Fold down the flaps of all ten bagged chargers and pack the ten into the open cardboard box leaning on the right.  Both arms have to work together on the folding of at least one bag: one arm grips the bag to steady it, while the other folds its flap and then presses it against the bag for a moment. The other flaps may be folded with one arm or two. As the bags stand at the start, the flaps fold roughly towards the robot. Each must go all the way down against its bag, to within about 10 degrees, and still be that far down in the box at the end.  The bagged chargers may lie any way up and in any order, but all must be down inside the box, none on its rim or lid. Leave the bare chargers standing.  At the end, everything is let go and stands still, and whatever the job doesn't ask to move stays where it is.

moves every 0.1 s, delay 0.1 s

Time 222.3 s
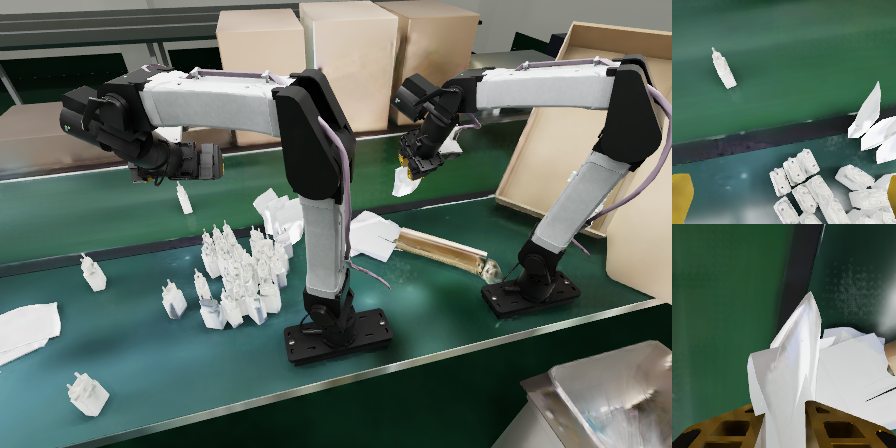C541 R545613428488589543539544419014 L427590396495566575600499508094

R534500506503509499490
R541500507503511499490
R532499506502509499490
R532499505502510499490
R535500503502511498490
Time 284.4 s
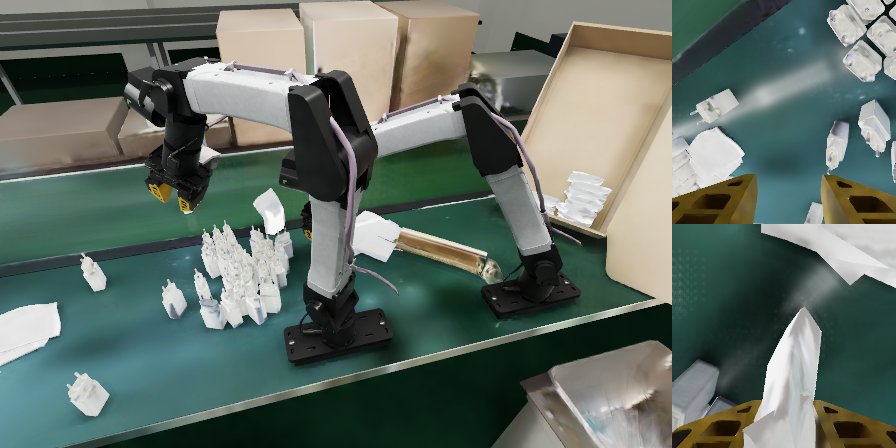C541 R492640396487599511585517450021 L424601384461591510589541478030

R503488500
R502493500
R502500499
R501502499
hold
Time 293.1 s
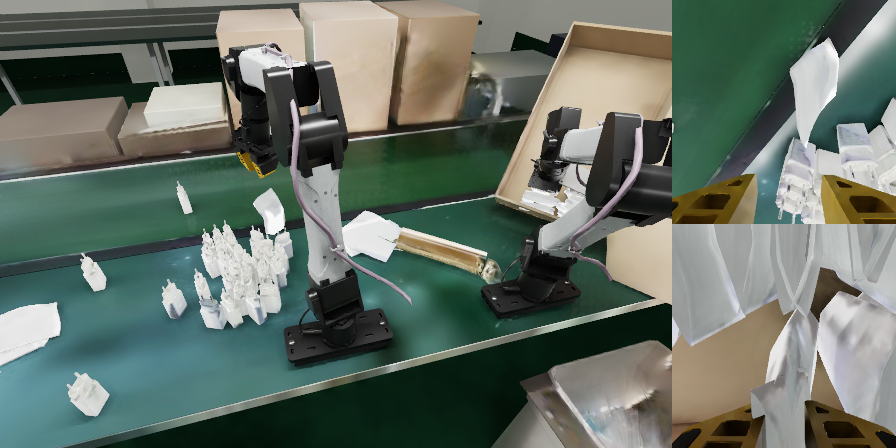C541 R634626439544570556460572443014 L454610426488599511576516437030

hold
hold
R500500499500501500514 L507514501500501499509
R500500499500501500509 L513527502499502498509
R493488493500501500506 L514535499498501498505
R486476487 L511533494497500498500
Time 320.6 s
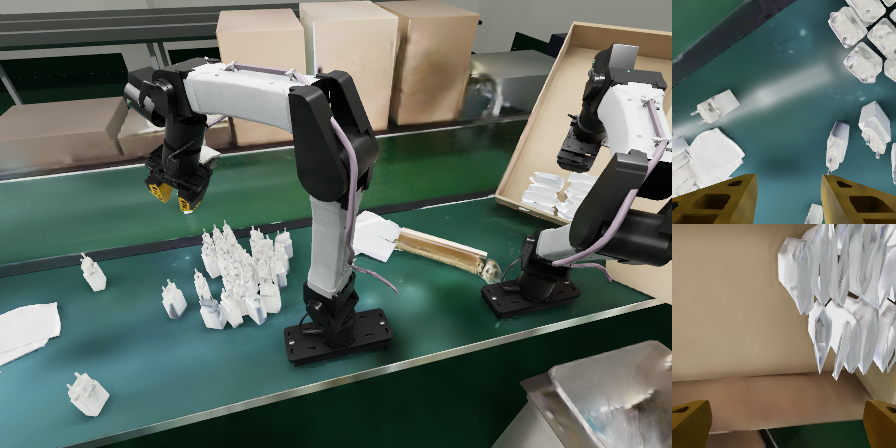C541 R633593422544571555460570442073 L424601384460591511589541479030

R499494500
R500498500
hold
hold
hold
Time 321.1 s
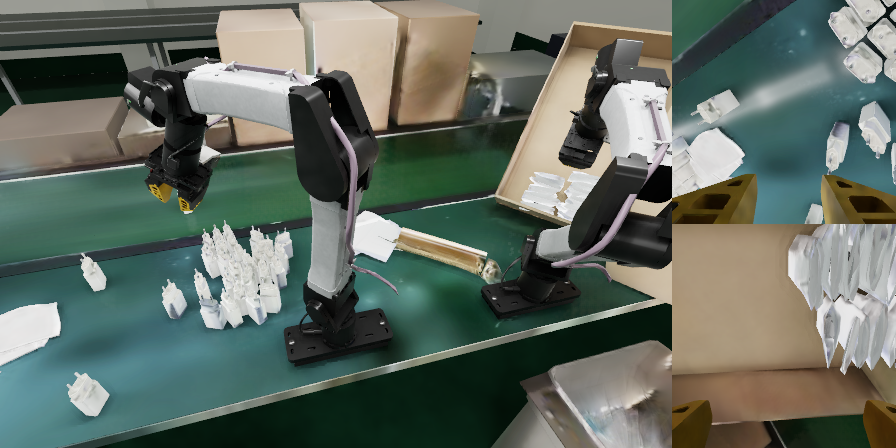C541 R632591422544569557460572443073 L424601384460591511589541479030

hold
hold
hold
hold
hold
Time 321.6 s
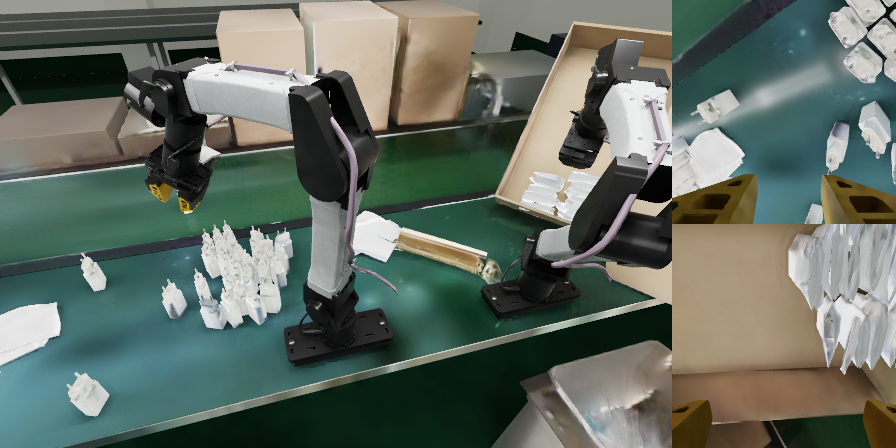C541 R632591422544569557461572443074 L424601384460591511589541479030

hold
hold
hold
hold
hold
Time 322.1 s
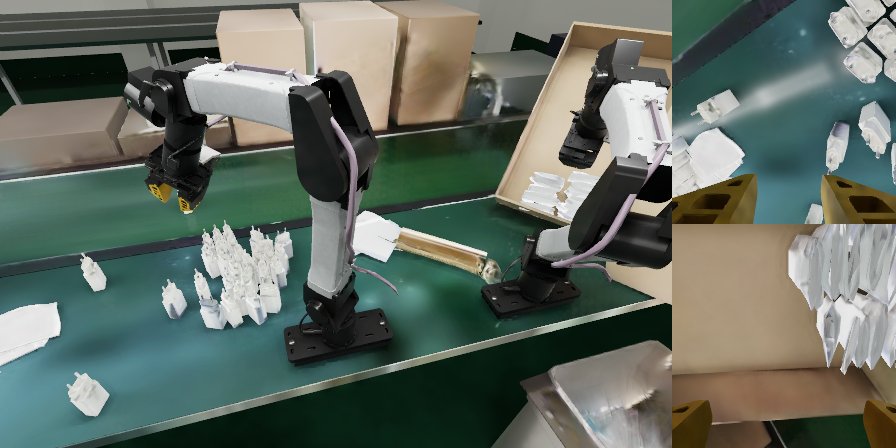C541 R632591422544569557460572443074 L424601384460591511589541479030

done
